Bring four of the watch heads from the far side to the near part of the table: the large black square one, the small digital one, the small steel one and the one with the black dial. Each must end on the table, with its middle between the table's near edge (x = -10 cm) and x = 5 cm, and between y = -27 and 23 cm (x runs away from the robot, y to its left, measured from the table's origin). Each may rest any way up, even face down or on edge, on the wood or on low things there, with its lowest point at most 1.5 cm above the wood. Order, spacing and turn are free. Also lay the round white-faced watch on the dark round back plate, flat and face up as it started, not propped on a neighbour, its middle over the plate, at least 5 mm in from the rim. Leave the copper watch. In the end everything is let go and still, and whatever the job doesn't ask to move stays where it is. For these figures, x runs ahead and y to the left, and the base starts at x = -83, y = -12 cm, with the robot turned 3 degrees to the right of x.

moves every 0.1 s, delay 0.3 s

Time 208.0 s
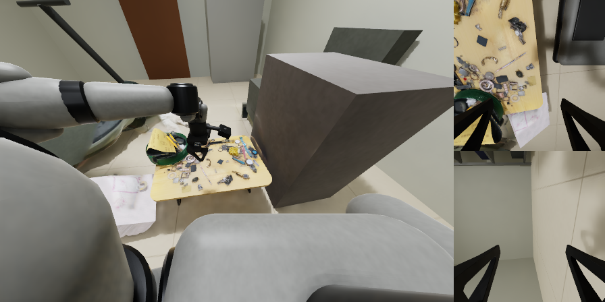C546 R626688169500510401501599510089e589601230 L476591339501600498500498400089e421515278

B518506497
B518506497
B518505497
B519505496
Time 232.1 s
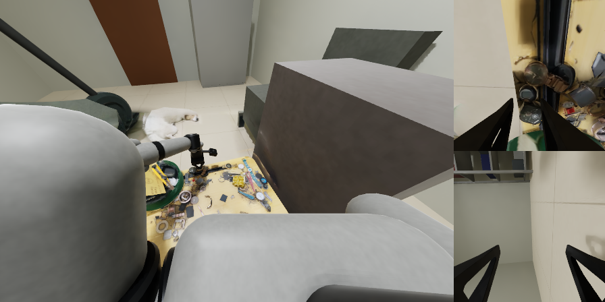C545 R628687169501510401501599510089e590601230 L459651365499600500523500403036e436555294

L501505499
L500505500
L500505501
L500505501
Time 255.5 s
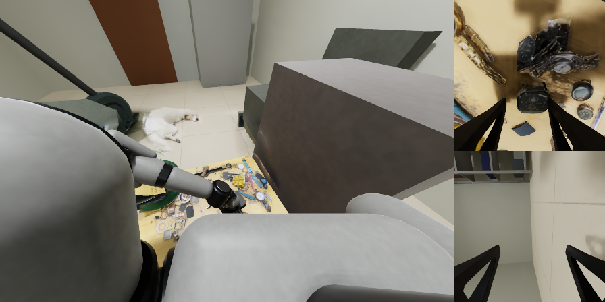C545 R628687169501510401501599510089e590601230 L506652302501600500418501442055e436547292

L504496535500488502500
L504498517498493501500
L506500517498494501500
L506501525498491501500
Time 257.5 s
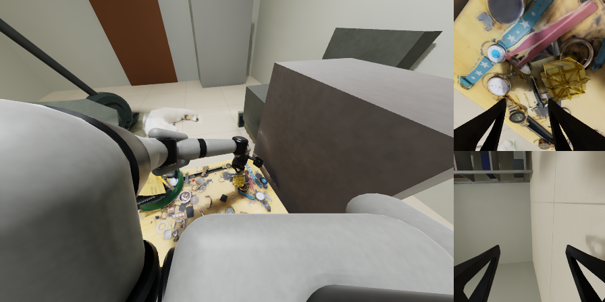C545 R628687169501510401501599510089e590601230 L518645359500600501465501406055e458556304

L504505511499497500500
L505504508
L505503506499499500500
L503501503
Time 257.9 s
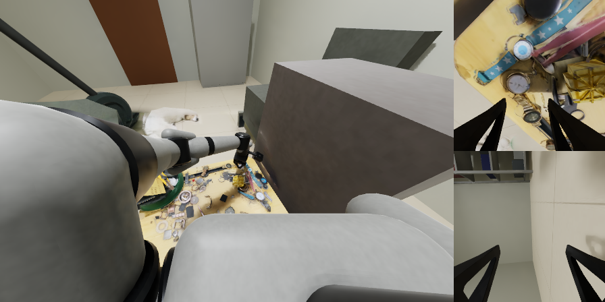C545 R628687169501510401501599510089e590601230 L520646366499600501471501404055e465558305

L503502500
L501504499
L500505498
L500505499
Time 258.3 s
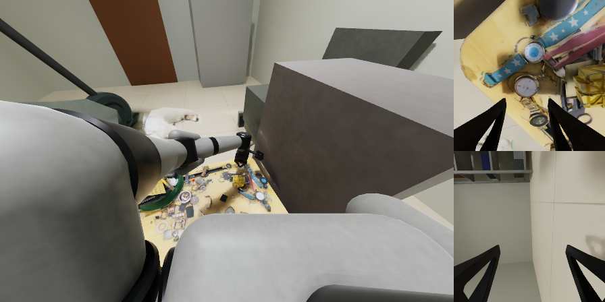C545 R628687169501510401501599510089e590601230 L521647369499600502472501404055e469559306

L500504500
L501503500
hold
hold
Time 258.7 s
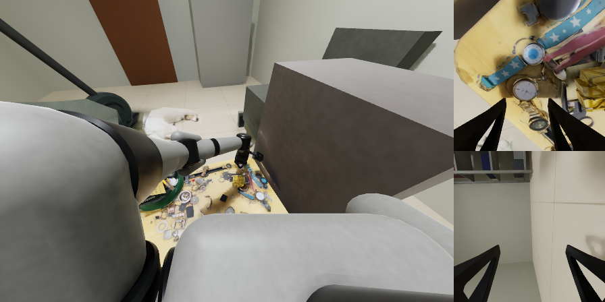C545 R628687169501510401501599510089e590601230 L521649368499600501472500404055e470560306

hold
hold
hold
hold
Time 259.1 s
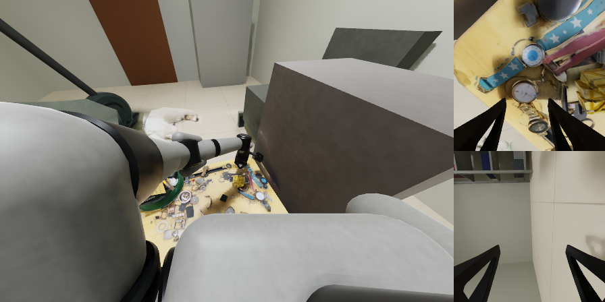C545 R628687169501510401501599510089e590601230 L521650368499600500472500404055e471560306

L501501501
L502503502
L503504502
L503502501
L502502501
L501504501
L500505500
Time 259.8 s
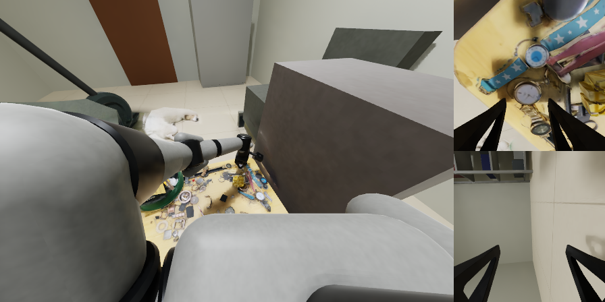C545 R628687169501510401501599510089e590601230 L522651369499600500472500404055e472561306

L501504499
L501503500
L501504500
L501505499
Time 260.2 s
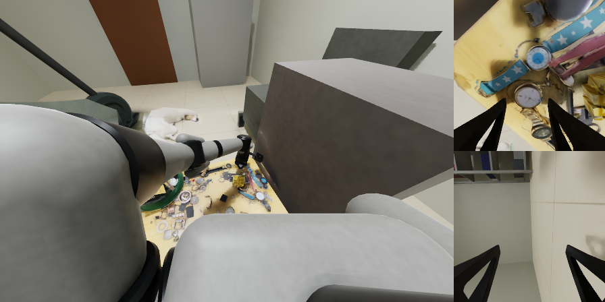C545 R628687169501510401501599510089e590601230 L522653369499600500472500404055e474561305

L501503499
L501503500
L500504501
L500505500
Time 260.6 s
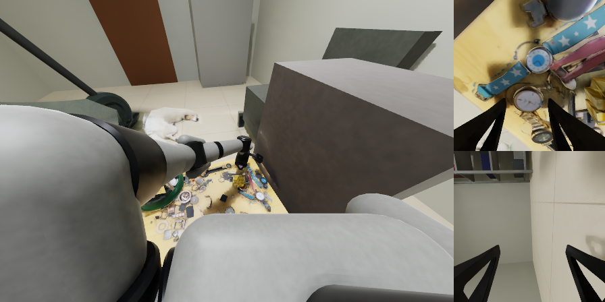C545 R628687169501510401501599510089e590601230 L522654369499600500472500404055e475562305

L501503499
L501501500500500500495
L501500500500500500495
L500500500500500500490
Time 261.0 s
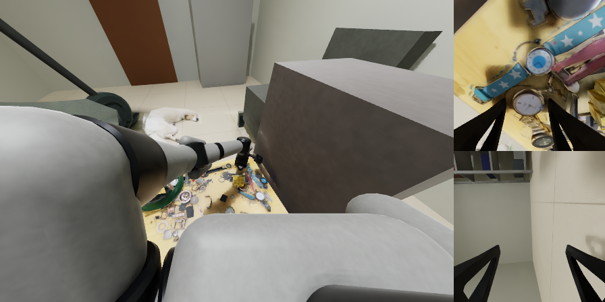C545 R628687169501510401501599510089e590601230 L522656369499600500472500404055e475563305

L500500500500500500490
L500500500500500500490
L500500500500500500490
L500500500500500500495
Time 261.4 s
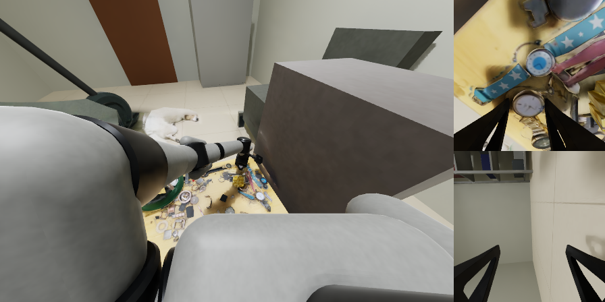C545 R628687169501510401501599510089e590601230 L522656369499600500472500404043e476563305

L500500500500500500490
L500499500500500500495
L500499500500500499495
L500497500500500500495
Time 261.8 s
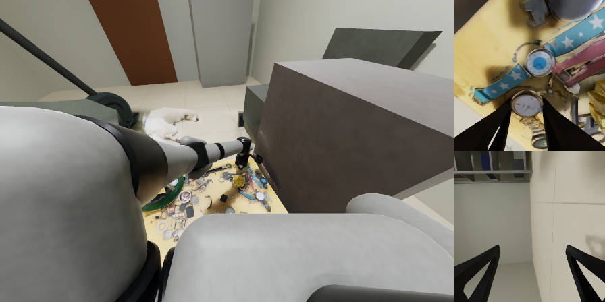C545 R628687169501510401501599510089e590601230 L522656369499600500472500404040e476563305

L501495500500500500505
L500494499
L500494499
L497495499
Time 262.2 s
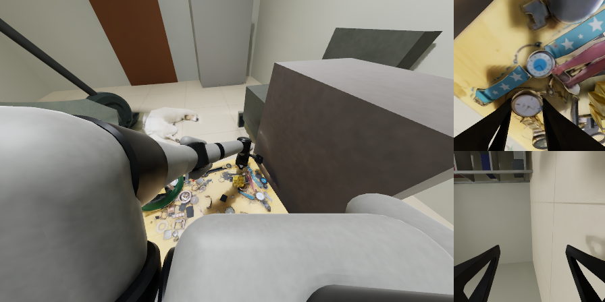C545 R628687169501510401501599510089e590601230 L523656369499600501472500404040e476563305

L496494499
L497493498
L497494498
L497494498
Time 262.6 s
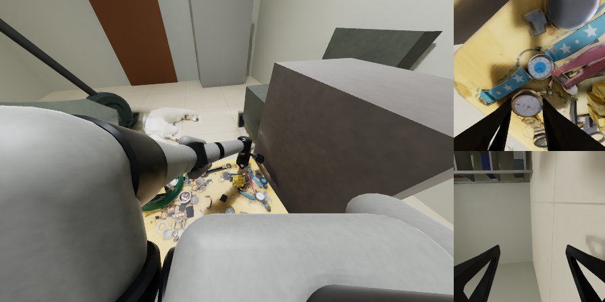C545 R628687169501510401501599510089e590601230 L524654369500600501471501404040e475562305

L498494497
L498494497
L498495497
L499495496
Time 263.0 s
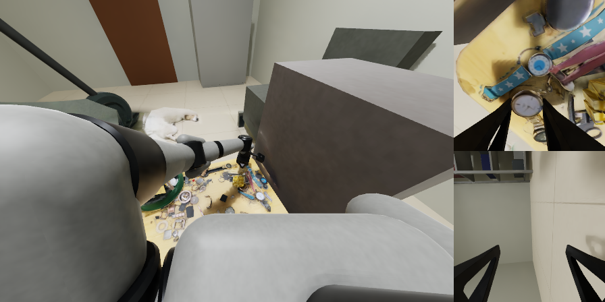C545 R628687169501510401501599510089e590601230 L524652369500600501471501404040e474562305

L500495496
L500495496
L499496496
L499497496
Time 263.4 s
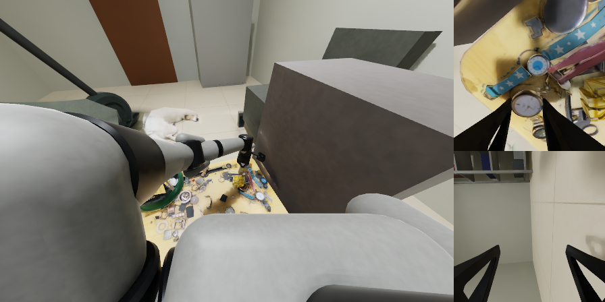C545 R628687169501510401501599510089e590601230 L525650369500600501471501404040e473561305

L497499497
L497499497
L497499498
L497499498
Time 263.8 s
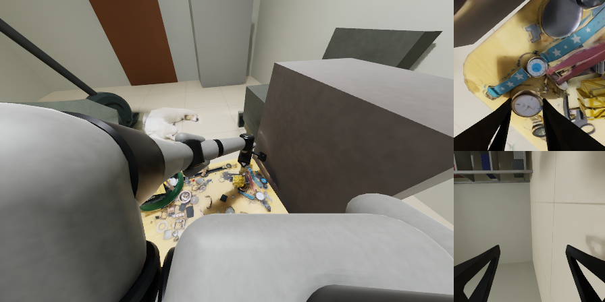C545 R628687169501510401501599510089e590601230 L526649368500600502471502404040e473560306

L498499499
L498500499
hold
hold
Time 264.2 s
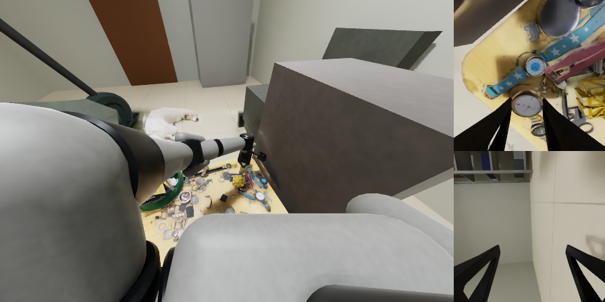C545 R628687169501510401501599510089e590601230 L525649368500600501471501404040e473560306

hold
L505494496500502500500
L510488493500505500500
L513485494500511499500
L511486495500516500500
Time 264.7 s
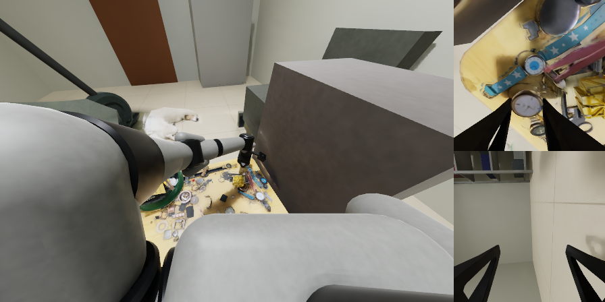C545 R628687169501510401501599510089e590601230 L525649367500600500471500404040e472560306

L509490494500519500500
L511491494501519500500
L511491495501519500500
L512492494501519500500
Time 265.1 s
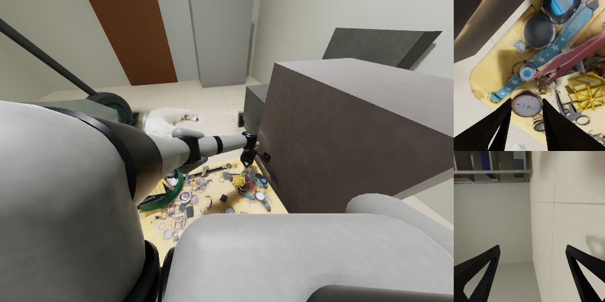C545 R628687169501510401501599510089e590601230 L530644364500600499456499410040e471557306

L512494494501519501500
L513495493501519501500
L513497493501519500500
L516497493501520500500
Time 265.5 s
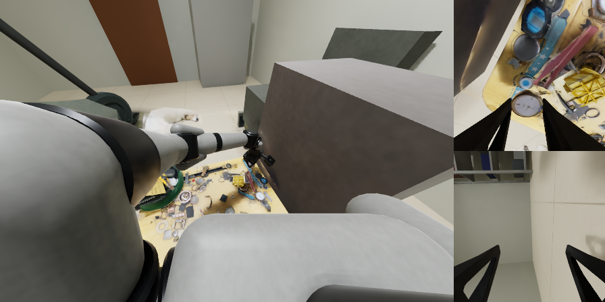C545 R628687169501510401501599510089e590601230 L535641361501600499434500425040e471555307

L515499493501519500500
L515500493501519500500
L510500496501512500500
L510501497501507500500
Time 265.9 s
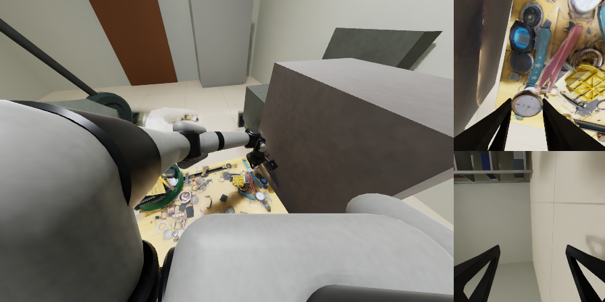C545 R628687169501510401501599510089e590601230 L539641357500600499417500445040e472553307

L510501497501507500500
L511502495500507499500
L510502496500506499500
L506503499501503499500
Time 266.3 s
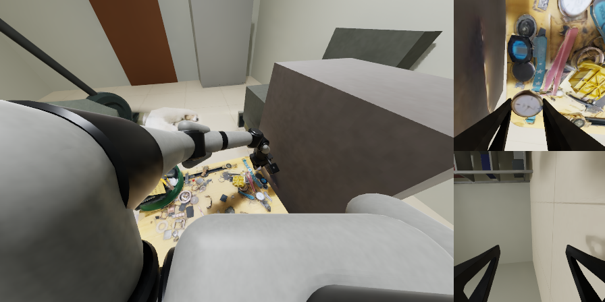C545 R628687169501510401501599510089e590601230 L543641355499600499409499458040e475553307

L505504499
L505505499
L505506499
L505505500
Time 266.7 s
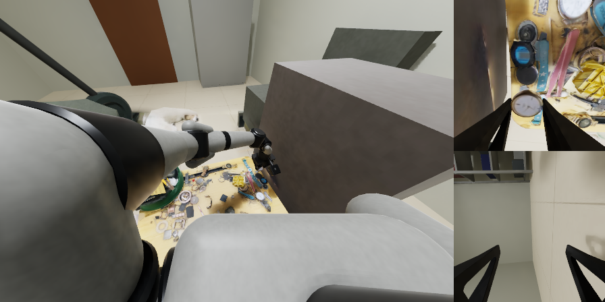C545 R628687169501510401501599510089e590601230 L545641354499600500407499463040e477553307

L503504500
L503502500
L503501501
L503501501
